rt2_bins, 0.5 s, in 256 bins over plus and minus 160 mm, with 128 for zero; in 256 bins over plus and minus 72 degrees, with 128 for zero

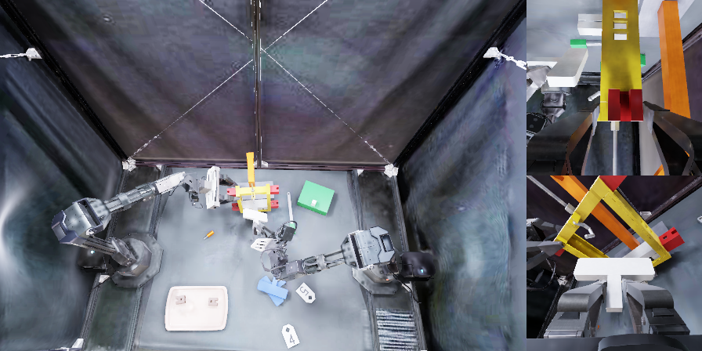R 118 -4 129, 87 38 -31, 7 -71 -70, 18. L 217 76 198, 7 -77 -64, 100 9 0, 42. Camera -241 -32 1236, 45 1 -89, 2 -100 0

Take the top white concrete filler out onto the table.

0 99 129 83 70 121 147 255 128 128 128 128 128 128 253
